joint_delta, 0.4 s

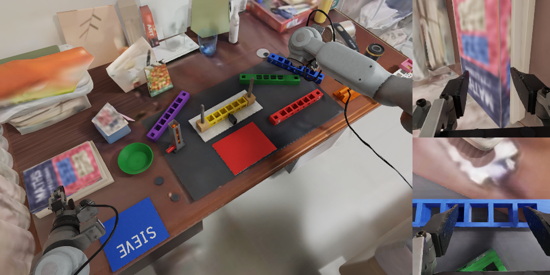R joints -153 -73 110 28 149 -11 72, 780 -390 40, 29 -50 -82, -86 -51 0, 74. L joints 37 -16 -6 -85 14 5 33, 643 565 79, 84 10 -54, -54 -4 -84, 46. Camera 231 308 814, 47 -22 -86, -44 -90 -1

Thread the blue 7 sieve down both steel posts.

R493498499494499501492460 L500500500500500500500499
